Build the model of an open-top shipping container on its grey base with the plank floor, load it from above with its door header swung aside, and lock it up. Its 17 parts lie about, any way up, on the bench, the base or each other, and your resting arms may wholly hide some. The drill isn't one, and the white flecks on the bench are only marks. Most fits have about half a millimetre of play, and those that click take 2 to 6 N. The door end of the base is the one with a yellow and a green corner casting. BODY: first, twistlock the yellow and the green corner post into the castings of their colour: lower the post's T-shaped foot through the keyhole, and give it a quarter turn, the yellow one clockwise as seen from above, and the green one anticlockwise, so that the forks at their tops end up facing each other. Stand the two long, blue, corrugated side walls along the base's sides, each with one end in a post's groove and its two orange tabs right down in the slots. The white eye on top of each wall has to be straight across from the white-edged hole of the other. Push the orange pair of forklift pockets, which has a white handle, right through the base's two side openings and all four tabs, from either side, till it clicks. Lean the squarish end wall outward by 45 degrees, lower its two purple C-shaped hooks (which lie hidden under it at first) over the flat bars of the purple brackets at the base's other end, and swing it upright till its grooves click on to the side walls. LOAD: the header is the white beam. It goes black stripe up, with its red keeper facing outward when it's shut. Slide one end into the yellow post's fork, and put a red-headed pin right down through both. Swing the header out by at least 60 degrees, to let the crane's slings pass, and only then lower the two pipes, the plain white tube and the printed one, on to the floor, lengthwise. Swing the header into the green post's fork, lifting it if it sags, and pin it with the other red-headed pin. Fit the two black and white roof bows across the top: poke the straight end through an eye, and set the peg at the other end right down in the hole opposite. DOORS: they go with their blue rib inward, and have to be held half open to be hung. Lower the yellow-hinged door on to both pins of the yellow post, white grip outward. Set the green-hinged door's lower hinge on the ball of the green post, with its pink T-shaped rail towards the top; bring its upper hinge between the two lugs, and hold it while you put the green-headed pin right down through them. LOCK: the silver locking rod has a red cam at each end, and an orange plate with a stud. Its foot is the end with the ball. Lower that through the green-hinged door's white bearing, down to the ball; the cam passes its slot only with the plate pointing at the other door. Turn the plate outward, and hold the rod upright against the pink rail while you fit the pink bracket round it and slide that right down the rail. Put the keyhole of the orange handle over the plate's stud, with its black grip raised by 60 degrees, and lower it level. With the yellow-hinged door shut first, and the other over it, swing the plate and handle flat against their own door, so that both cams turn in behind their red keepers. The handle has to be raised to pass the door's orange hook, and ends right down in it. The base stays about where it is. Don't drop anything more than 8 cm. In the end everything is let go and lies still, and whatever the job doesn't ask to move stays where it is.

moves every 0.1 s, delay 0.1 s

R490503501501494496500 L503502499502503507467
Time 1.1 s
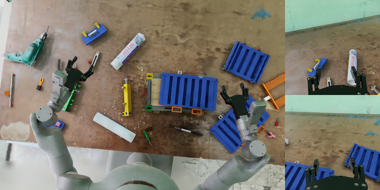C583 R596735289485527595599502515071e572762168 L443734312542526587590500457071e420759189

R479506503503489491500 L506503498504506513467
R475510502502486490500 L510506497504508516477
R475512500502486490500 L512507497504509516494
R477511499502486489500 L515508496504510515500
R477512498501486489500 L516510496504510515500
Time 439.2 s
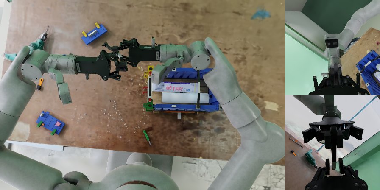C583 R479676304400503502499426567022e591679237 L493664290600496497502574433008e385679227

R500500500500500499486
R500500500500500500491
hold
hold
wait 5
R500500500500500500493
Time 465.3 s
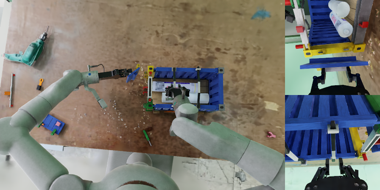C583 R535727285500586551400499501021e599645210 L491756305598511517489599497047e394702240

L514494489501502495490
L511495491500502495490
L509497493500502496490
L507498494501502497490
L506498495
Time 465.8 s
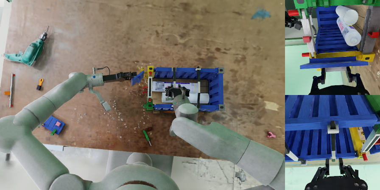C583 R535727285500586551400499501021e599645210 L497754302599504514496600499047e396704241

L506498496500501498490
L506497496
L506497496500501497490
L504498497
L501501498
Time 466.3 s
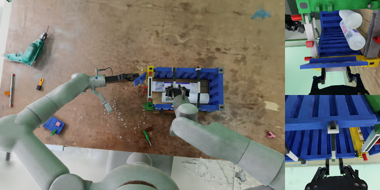C583 R535727285500586551400499501021e599645210 L500753300599500513500600499047e396705242

hold
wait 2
L500503499
L501505499
L501505499
L501503499
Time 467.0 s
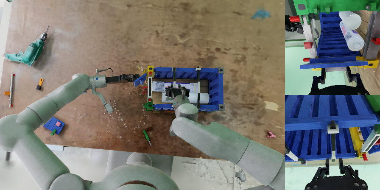C583 R535727285500586551400499501021e599645210 L500754300599500513500600499047e397705242

hold
L500503499
L500504499
L500505500
L500505499
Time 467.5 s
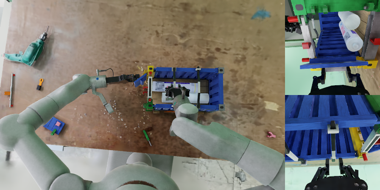C583 R535727285500586551400499501021e599645210 L500755300599500513500600500047e397706243

L500506499
L500506499
L500506499
L499506499
L499507499
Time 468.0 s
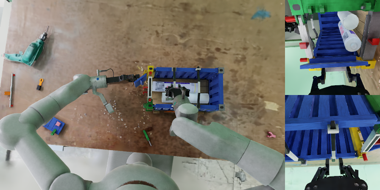C583 R535727285500586551400499501021e599645210 L500756300599499513501600500047e398707243

L500509499
L500510499
L500500500500500500490
hold
hold
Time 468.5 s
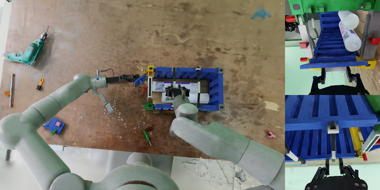C583 R535727285500586551400499501022e599645210 L500756300599498513502600500047e398707243

hold
hold
hold
hold
L500498500
L500496500
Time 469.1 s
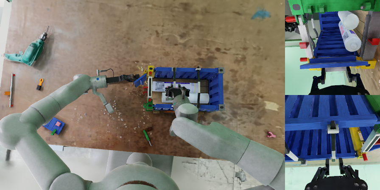C583 R535727285500586551400499501022e599645210 L500756300599499513501600500047e398707243

L499496500
L499496499500500501490
L499498499
L499498500
hold
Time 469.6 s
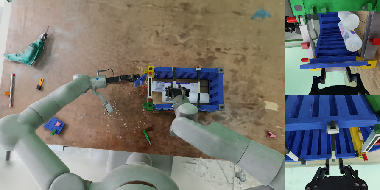C583 R535727285500586551400499501022e599645210 L500755300599500513500600500047e397706243

hold
L499498500
L499498500
L500500499
L500502499
L500504499
L500506499
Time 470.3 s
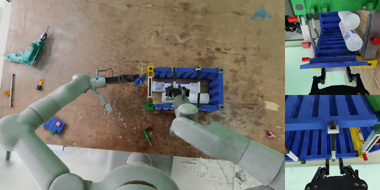C583 R535727285500586551400499501022e599645210 L499755300599499513501600500047e397706243

L501507499
L501506499
L500506499
L500506500
L500508500
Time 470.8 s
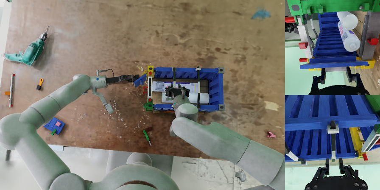C583 R535727285500586551400499501022e599645210 L500757300599499513501600500047e398707243

L499507499
L499506499
L500506500
L500505500
L500503499
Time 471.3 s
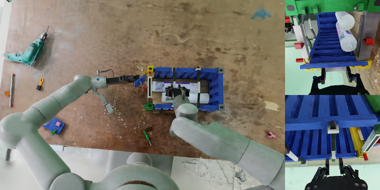C583 R535727285500586551400499501022e599645210 L500759300599499513501600500047e398708243

L500502499
L500502499
L499502499
L499502499
L500501500
hold
L501500499500492500490
L502500497500485500490
L502499496500483500490
L503499496499483500490
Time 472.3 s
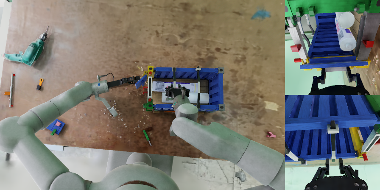C583 R535727285500586551400499501022e599645210 L500760299596500529500600500047e395708239

L503499497499483500490
L503499497500483500490
L504499497500483500490
L504499497500482500490
L504499498500482499490
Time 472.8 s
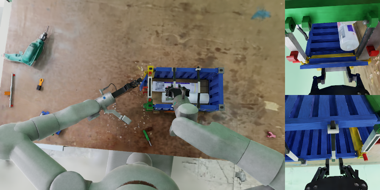C583 R535727285500586551400499501022e599645210 L502760297582500557500600500047e392711235

L504499498499483499490
L505499499499483500490
L505499499500483500490
L506499499500483499490
L506499500500483499490
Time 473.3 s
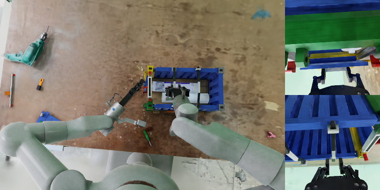C583 R535727285500586551400499501022e599645210 L505760296561500579500600500047e396718236

L504499500500488500490
L503499501500493500490
L501499501500496499490
hold
hold
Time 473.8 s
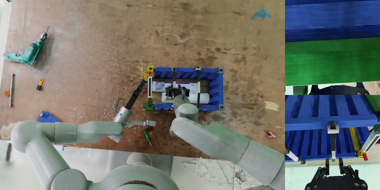C583 R535727285500586551400499501022e599645210 L506760295551500586501600500047e401726237

hold
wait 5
L500499500
L500499500500500500514
L500499500500500500513
L500499500500500500511
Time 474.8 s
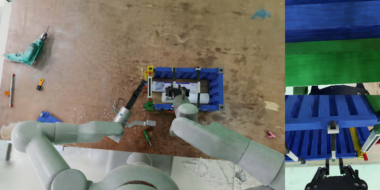C583 R535727285500586551400499501022e599645210 L506760296550500586501600500057e401726237

hold
hold
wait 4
L498500497
L497500495
L494501489
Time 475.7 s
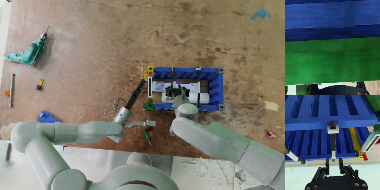C583 R535727285500586551400499501022e599645210 L505759295550500586501600500059e401725236

L492501485
L493502487
L495501490
L495501491
L496501491
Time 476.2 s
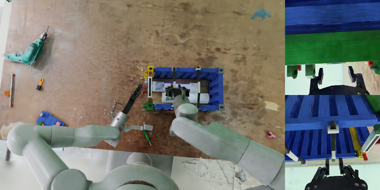C583 R535727285500586551400499501022e599645210 L502759290550500586501600500059e398725234

L496501492
L497501492
L496501492
L496501492
L498501495
